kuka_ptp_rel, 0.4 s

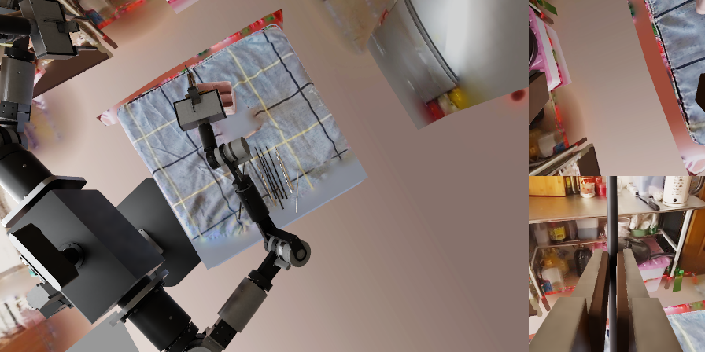R joints -16 96 26 -76 50 39 15, 562 187 331, 44 86 -27, 89 -45 1, 3. L joints -11 56 107 114 75 149 -44, 431 459 416, 49 -6 -87, -52 -82 -24, 74. Camera 483 -229 1387, 2 3 -100, 71 -70 0

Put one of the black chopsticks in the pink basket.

R: PTP_REL {A1 -4.58, A2 3.13, A3 1.28, A4 2.67, A5 -7.97, A6 -8.65, A7 1.18}
R: GRIP(0.0)
